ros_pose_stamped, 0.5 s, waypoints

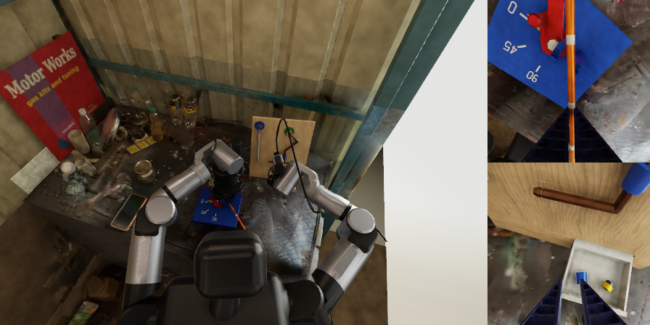R 555 -249 69, 60 -1 -80, 12 -99 11, 23. L 423 -17 122, 0 0 -100, 43 -90 0, 7. Camera -115 -40 1040, 63 -4 -78, -6 -100 0
right_pose: {position: {x: 0.5553, y: -0.2495, z: 0.0686}, orientation: {x: 0.946, y: 0.076, z: 0.313, w: 0.032}}
right_gripper: {position: 0.0227}
left_pose: {position: {x: 0.4233, y: -0.0168, z: 0.1221}, orientation: {x: -0.976, y: -0.218, z: 0.000, w: 0.000}}
left_gripper: {position: 0.0074}

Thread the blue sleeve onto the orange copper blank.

right_pose: {position: {x: 0.5494, y: -0.2648, z: 0.0672}, orientation: {x: 0.957, y: 0.092, z: 0.272, w: 0.029}}
right_gripper: {position: 0.0216}
left_pose: {position: {x: 0.4230, y: -0.0168, z: 0.1215}, orientation: {x: -0.976, y: -0.218, z: 0.001, w: 0.000}}
left_gripper: {position: 0.0000}
